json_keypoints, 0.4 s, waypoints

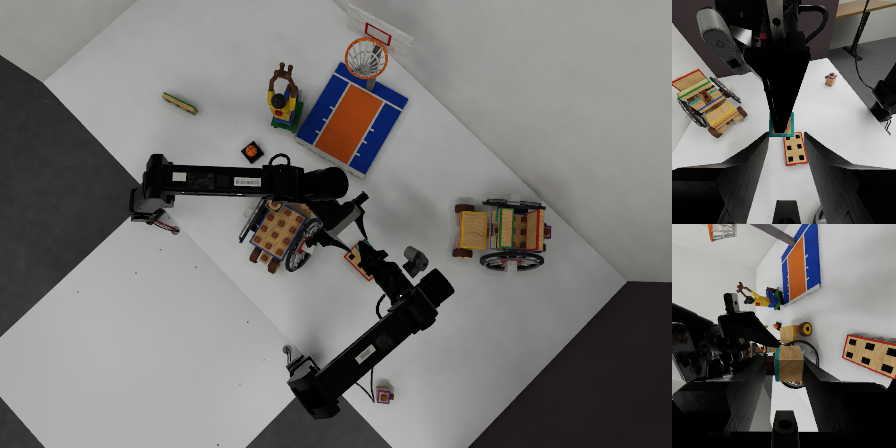R 330 -189 207, 13 86 -49, 7 -50 -86, 42. L 326 -163 209, -1 -86 -51, -99 9 -13, 43. Camera 244 -179 1233, 8 7 -99, 71 -70 0
{"right": {"points": [314.1, -292.9, 265.2, 327.8, -173.7, 233.8, 332.1, -204.8, 179.8]}, "left": {"points": [327.7, -60.1, 270.5, 295.3, -160.2, 204.7, 357.7, -165.9, 213.0]}}

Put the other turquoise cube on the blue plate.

{"right": {"points": [314.0, -292.3, 265.5, 328.8, -183.5, 216.0, 330.2, -193.4, 198.7]}, "left": {"points": [329.9, -72.3, 265.8, 299.2, -173.4, 200.5, 362.4, -178.0, 209.3]}}
